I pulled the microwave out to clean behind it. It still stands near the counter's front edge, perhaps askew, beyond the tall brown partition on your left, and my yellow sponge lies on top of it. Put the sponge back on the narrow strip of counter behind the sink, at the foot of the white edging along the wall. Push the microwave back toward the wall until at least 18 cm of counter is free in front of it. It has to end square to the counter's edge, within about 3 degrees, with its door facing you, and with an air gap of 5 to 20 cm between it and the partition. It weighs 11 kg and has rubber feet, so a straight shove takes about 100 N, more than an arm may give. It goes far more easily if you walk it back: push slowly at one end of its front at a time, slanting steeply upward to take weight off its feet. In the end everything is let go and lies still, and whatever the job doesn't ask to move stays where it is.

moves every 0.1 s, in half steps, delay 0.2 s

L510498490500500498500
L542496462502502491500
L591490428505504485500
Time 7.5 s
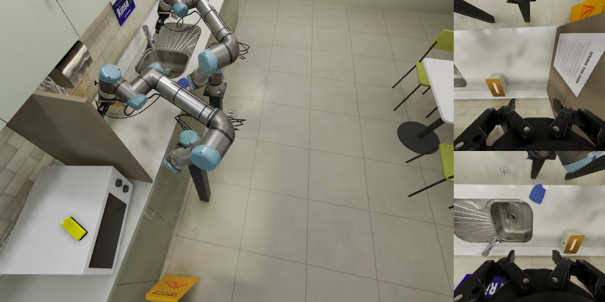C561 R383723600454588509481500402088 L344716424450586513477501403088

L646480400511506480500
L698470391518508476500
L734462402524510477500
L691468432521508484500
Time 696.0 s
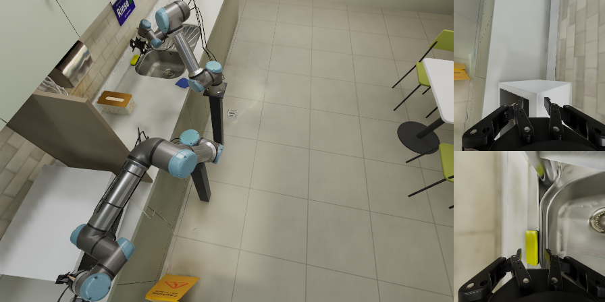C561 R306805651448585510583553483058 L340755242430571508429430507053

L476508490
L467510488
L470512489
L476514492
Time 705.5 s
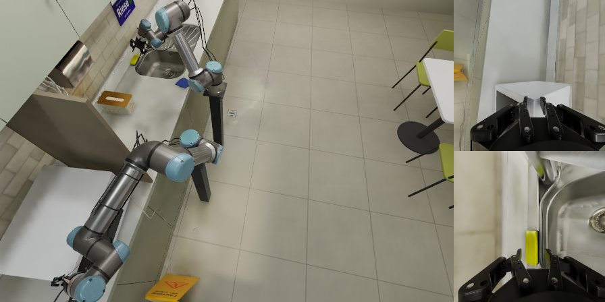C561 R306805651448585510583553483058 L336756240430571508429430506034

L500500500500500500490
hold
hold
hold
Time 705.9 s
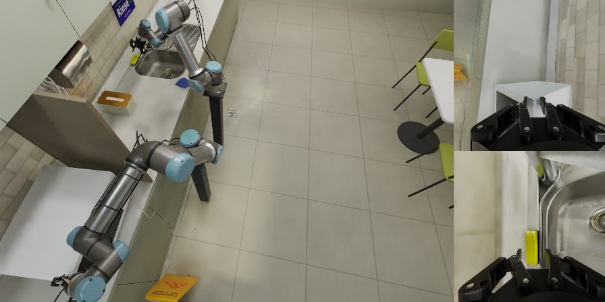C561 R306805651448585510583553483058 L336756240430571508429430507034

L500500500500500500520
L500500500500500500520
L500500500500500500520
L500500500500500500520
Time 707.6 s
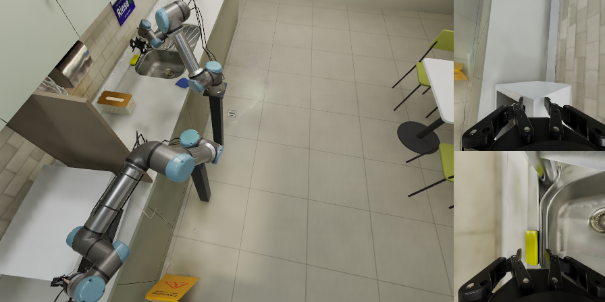C561 R306805651448585510583553483058 L336756240430571508429430506059

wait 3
L496496503
L491492504
L487490504498500502500
L485488505
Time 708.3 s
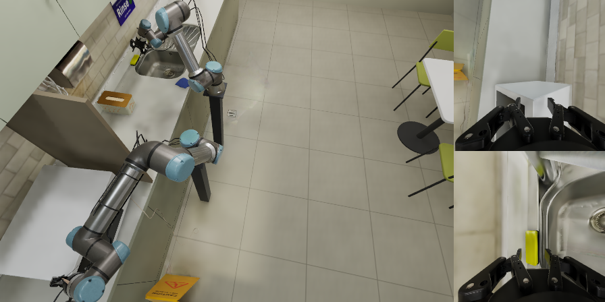C561 R306805651448585510583553483058 L336755240430571508429430506067

L483486505
L483486505
L487490504
L490492502
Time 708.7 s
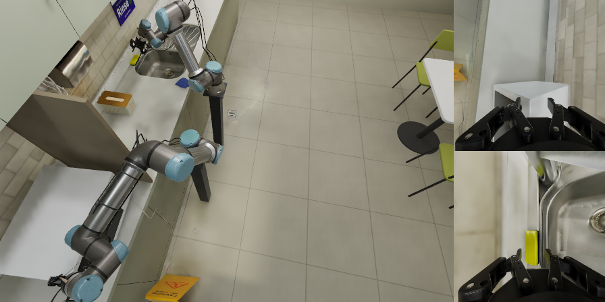C561 R306805651448585510583553483058 L334754241430571507430429507067

L494496501
L496498501
hold
hold
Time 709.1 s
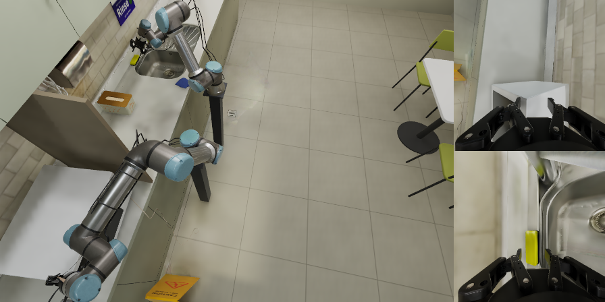C561 R306805651448585510583553483058 L333753241430571507430429507067

L496500501
hold
L496500499
L496500499
L496500499
L496502499
L496504501
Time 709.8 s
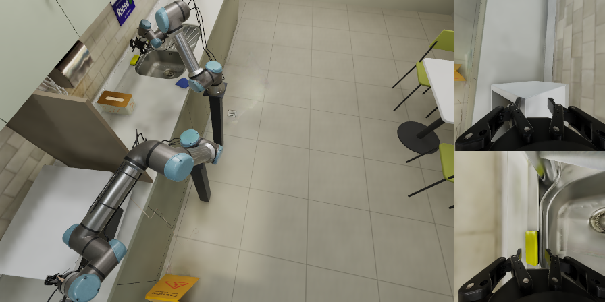C561 R306805651448585510583553483058 L332752241429570507430429507067

L496506501
L494504501
L494504501
L492504503
L492502503
L491502504
L491500504
L489500504
L489500504
L487498506
L487498506
L485498507
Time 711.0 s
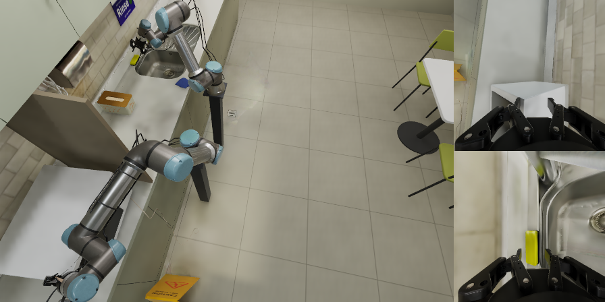C561 R306805651448585510583553483058 L332752241430571507429429506067

L485496507
L483496507
L483496507
L483496507
L483496507
L483496507
L483496507
L483496507
L483496507
L483496507
L483496507
L483496507
L483496507
L483496507
L483496507
L483496507
L483496507
L483496507
L479494506
L477492506
L472490505
L468490502
L464488501
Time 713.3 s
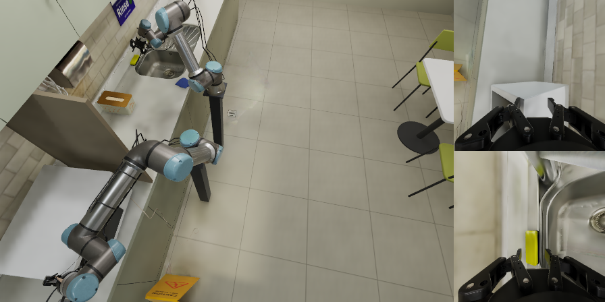C561 R306805651448585510583553483058 L332752241430571507429430506067

L461488499
L500500500500500500500
L500500500
hold
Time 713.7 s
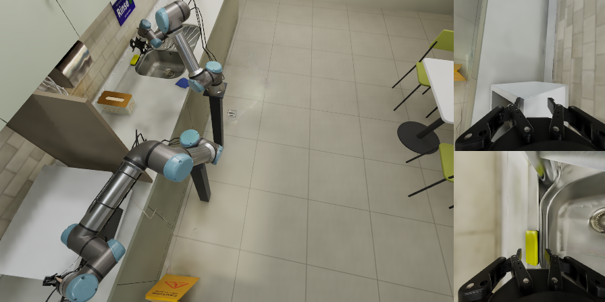C561 R306805651448585510583553483058 L332752241430571507429430506067

L502502502
L505500503
L507500503
L516502507
L514502508
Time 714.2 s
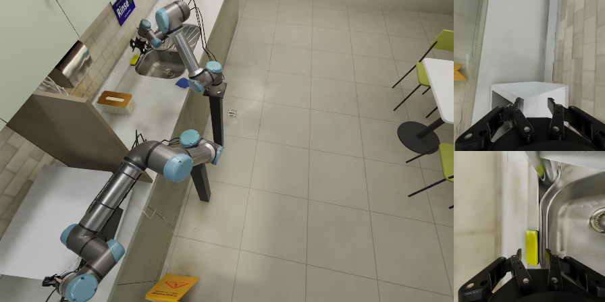C561 R306805651448585510583553483058 L332752241430571507429430506067

L514502508
L511500504
L509500502
L506500501
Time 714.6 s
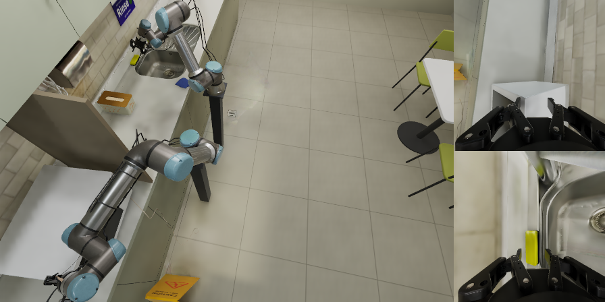C561 R306805651448585510583553483058 L332752241430571507429430506067

L506500501
L504498501
hold
hold
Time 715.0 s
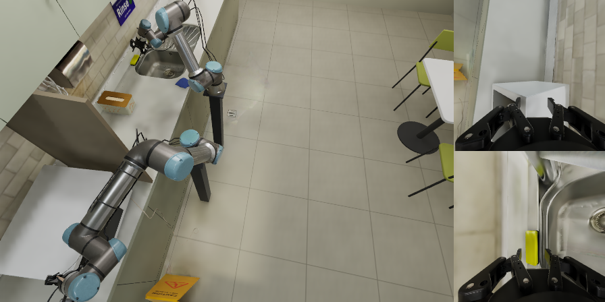C561 R306805651448585510583553483058 L333752242430571507429430506067

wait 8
L498502498
L495502497498502500500
L495502497
L495504497
L495506497
L495504497
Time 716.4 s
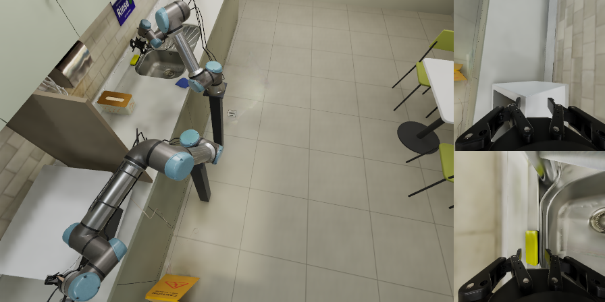C561 R306805651448585510583553483058 L333752242430571507429430507067

L495504497500502502500
L495504497
L496502499
hold
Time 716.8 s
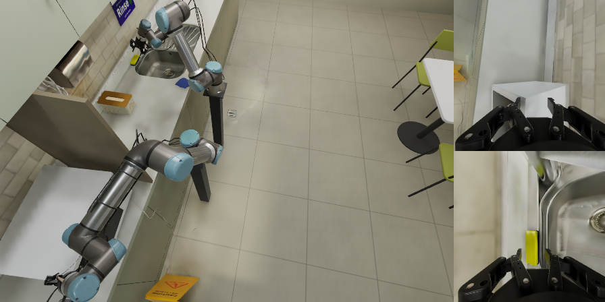C561 R306805651448585510583553483058 L333752241430571507429430507067

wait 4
L500500500
hold
L498500500
L496500501
L496500501
L494500501
L494500501
L494500501
L494500501
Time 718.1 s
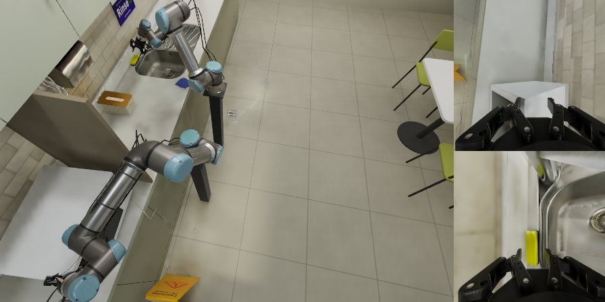C561 R306805651448585510583553483058 L332752241429570507430429507067

L492500501
L490500502
L491500504
L491500504
L489500504
L489500504
L489500504
L489500504
L489500504
L489500504
L489500504
L489500504
L489500504
L489500504
L489500504
L489500504
L489500504
L489500504
L489500504
L489500504
L489500504
L489500504
L489502504
L489502504
L489502504
L489504504
L489504504
L489504504
L489504504
L489506504
L489506504
L487506504
L489506504
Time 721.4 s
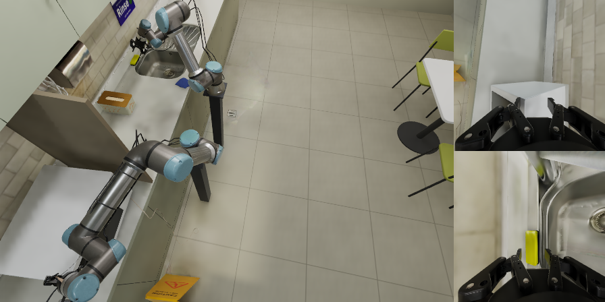C561 R306805651448585510583553483058 L332753241429571507430429507067

L489506504
L489508504
L489508504
L489508504
L500500500
L500500500
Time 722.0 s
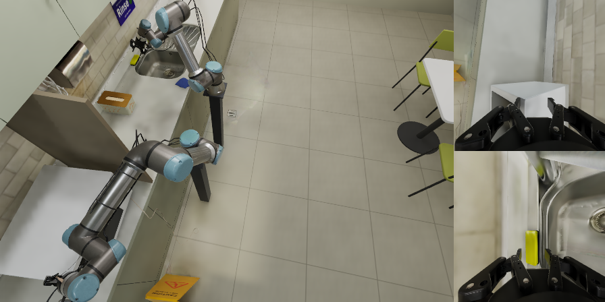C561 R306805651448585510583553483058 L332753241429571507430429507067

hold
hold
hold
hold
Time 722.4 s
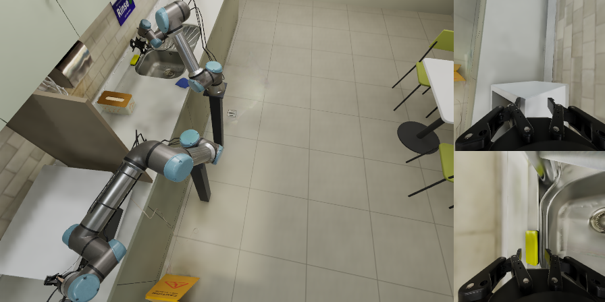C561 R306805651448585510583553483058 L332753241429570507430429507067

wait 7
L504500499
L506500499
L508500499
L510500500
L510502500500500502500
L508504501501502504500
L507504503501504508500
L506504501502506510500
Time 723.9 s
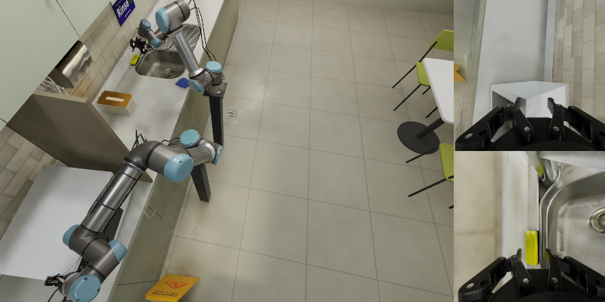C561 R306805651448585510583553483058 L332753241429570508430429508067

L504506501502506510500
L504510501502508510500
L504510501502508510500
L504510501502508510500
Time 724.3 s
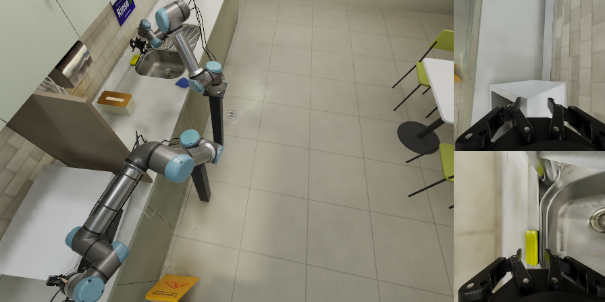C561 R306805651448585510583553483058 L333753241427568509433426509067

L505510503502508510500
L505510503502508510500
L503508504501506508500
L502508502501504506500
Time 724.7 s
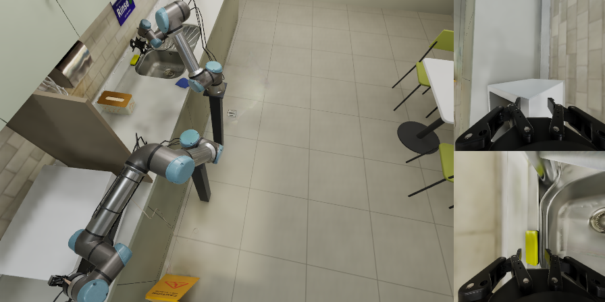C561 R306805651448585510583553483058 L333754241424564512437423511067

L502506502
L502504500
hold
hold
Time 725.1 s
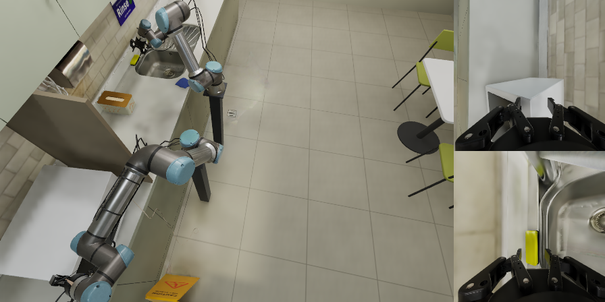C561 R306805651448585510583553483058 L333755242423562514439421512067

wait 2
L498500500
hold
L496500501
L494500501
L494500501
L492500501
L494498501
L494498501
L494496501
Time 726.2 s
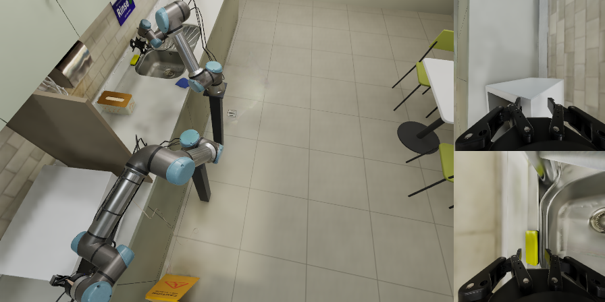C561 R306805651448585510583553483058 L333755242423562514439421511067

L494496501
L494494501
L494494501
L494494501
L494494503
L494494503
L492494503
L492494503
L491492504
L491492504
L491492504
L489492504
L489490506
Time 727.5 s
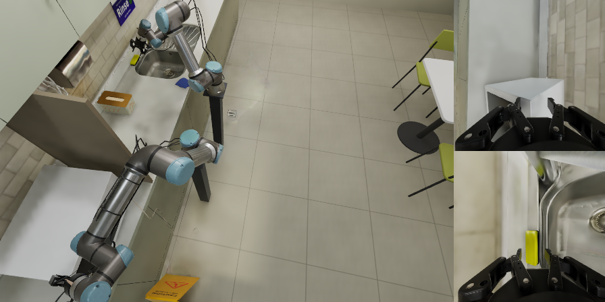C561 R306805651448585510583553483058 L332755242423562514439422511067

L489490506
L487490506
L487490506
L487490506
L487490506
L487490506
L487490506
L487490506
L487490506
L487490506
L487490506
L487490506
L487490506
L487490506
L487490506
L487490506
L487490506
L487488506
L487488506
L487488506
L487488506
L487486506
L487486506
L485486507
L485486507
L485484507
L485484507
L485484507
L485484507
L485482507
L485482507
L485482507
L485482507
L485482507
L485482507
L485482507
L485482507
L485482507
L485482507
L485482507
L485482507
L485482507
L485482507
L485482507
L485482507
L485482507
L485482507
L485482507
L485480507
L483480507
L483480507
L483480507
L483478507
L483478507
L483478507
L483478507
L483478507
L483478507
L483478507
L500500500500500500500
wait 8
L504500499
L508498501
L510498500
L508494501
L506488501500502502500
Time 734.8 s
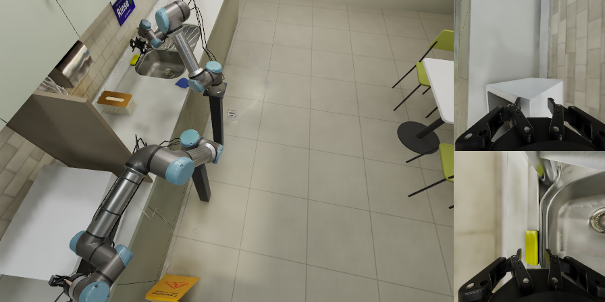C561 R306805651448585510583553483058 L332755242423563514438422510067

L504480501
L503474504
L500472502498502502500
L500470502496504503500
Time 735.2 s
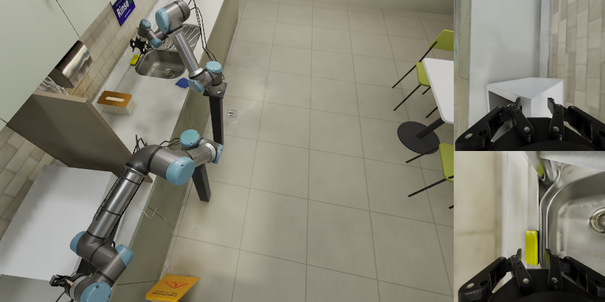C561 R306805651448585510583553483058 L333755242423563515438422510067

L500474502
L500480502
L500484502
L502488500
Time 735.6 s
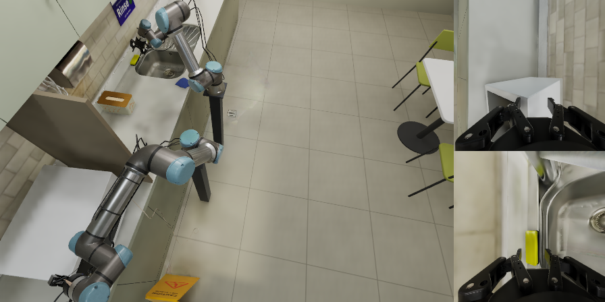C561 R306805651448585510583553483058 L333753242423562515439422511067

L502490500
L502490500
L502492500
L500494500
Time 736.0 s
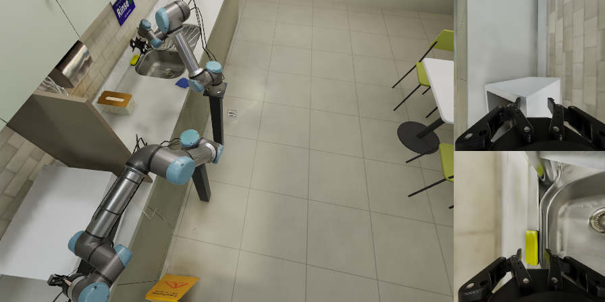C561 R306805651448585510583553483058 L333752242423562515439421512067

hold
hold
hold
hold
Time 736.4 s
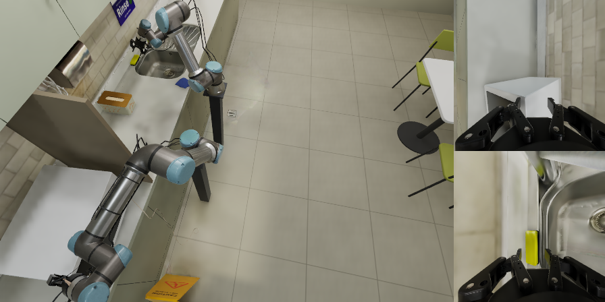C561 R306805651448585510583553483058 L333751242423562515440421513067

hold
L498502500
L496502501
L496502501
L494502501
L494502501
L494502501
L496502501
L496502501
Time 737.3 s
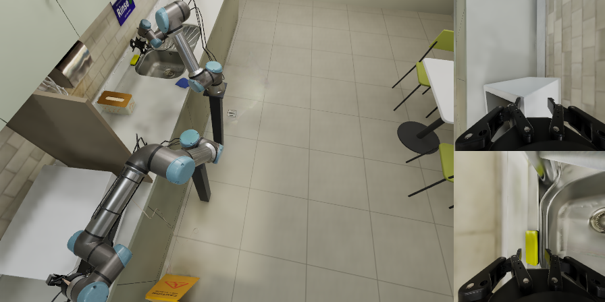C561 R306805651448585510583553483058 L333751242423562515440421512067

L496500501
L494500501
L494500501
L492500501
L492498501
L492498501
L492498501
L491498504
L491498504
L489496504
L489496504
L489496504
L489496504
L489496504
L489496504
L489496504
L489496504
L489496504
L489496504
L489496504
L489496504
L489496504
L489496504
L489496504
L489496504
L489496504
L489496504
L489496504
L489496504
L487496504
L487496504
L487496504
L487496504
L487494504
L487494504
L487494504
L487494504
L487494504
L487494504
L487494504
L487496504
L487494504
L487494504
L486494503
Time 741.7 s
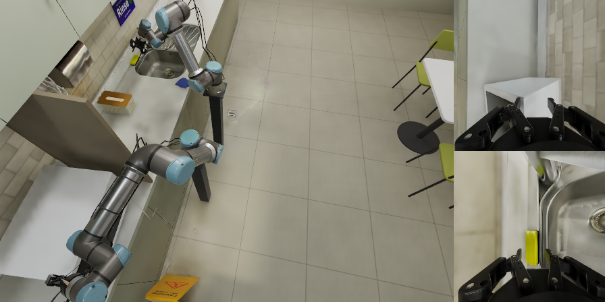C561 R306805651448585510583553483058 L332751242423562515439422512067

L486494503
L487496504
L487496504
L487494504
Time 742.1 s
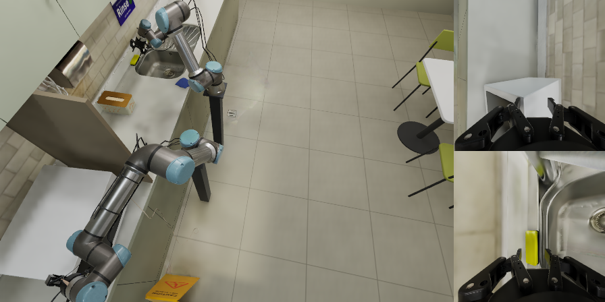C561 R306805651448585510583553483058 L332751242423562515439422512067

L487494504
L487494504
L487494504
L485494505
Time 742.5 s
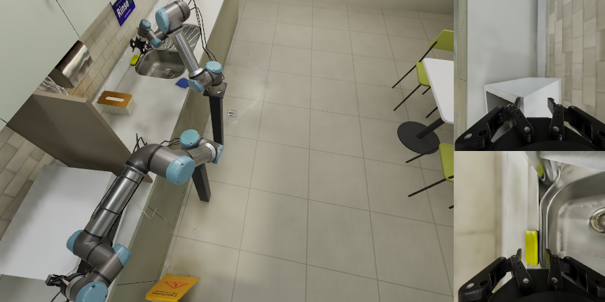C561 R306805651448585510583553483058 L332751242423562515439422512067

L485494505
L485494505
L485494505
L485494505
L485494505
L485494505
L485494505
L485494505
L485494505
L484494503
L484494503
L484494503
L485494505
L485494505
L485494505
